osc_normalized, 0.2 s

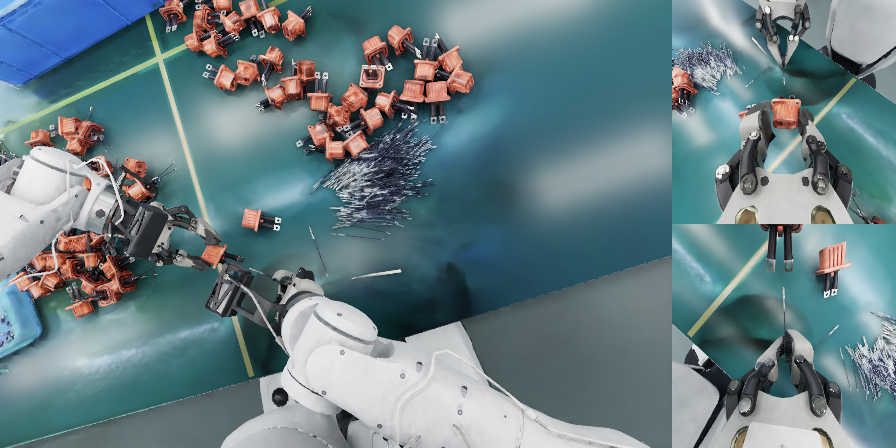R 235 -43 55, 40 40 -83, 71 -70 0, 0. L 324 51 90, -62 -62 -48, -71 71 -1, 34. Camera 209 -269 713, 14 17 -98, -32 -93 -21

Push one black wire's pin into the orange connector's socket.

[0.014, 0.036, 0.005, 0.022, -0.012, -0.012, 1.00, -0.002, 0.002, -0.002, 0.000, 0.000, 0.000, 1.00]
